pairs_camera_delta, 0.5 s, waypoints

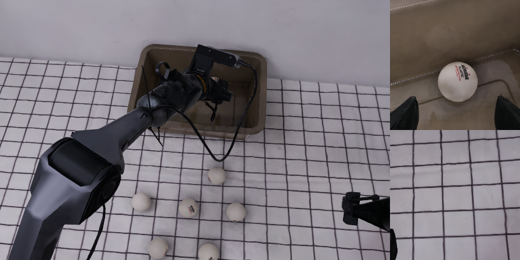R 326 135 700, 4 2 100, 100 9 -4, 100. L 33 -107 927, 28 -16 95, 92 34 -21, 56. Camera 815, 0 -51 -86

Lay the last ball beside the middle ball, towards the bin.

R: position x=+0 y=+0 z=+0 grip=+1 | L: position x=+13 y=-6 z=+54 rotation rx=-0.1 ry=-0.3 rz=-0.2 grip=+1
